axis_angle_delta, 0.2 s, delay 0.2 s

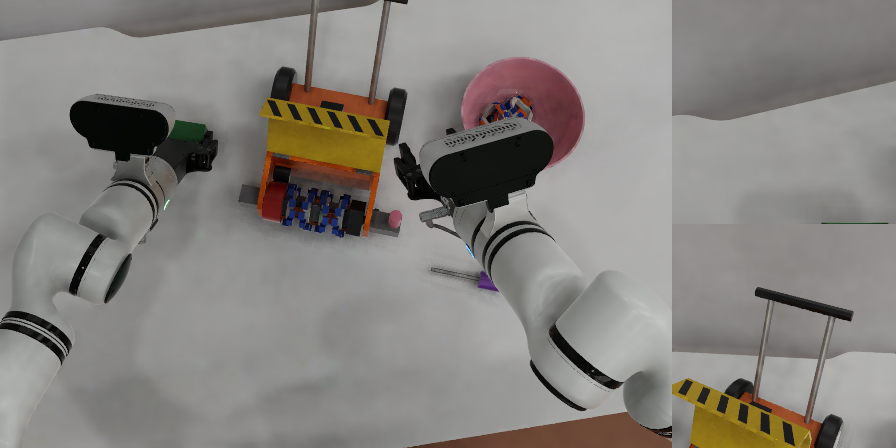R 412 -129 211, 71 12 -70, 16 -99 -1, 44. L 529 136 45, 61 -21 -76, -31 -95 1, 42. Camera 152 9 975, 25 -4 -97, -15 -99 0

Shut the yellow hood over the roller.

right position: 4.8 1.7 0.5; rotation: -0.01 0.03 -1.00 16.5; gripper: 4.5
left position: 0.0 0.0 0.0; rotation: -0.42 0.40 0.82 0.1; gripper: 0.0
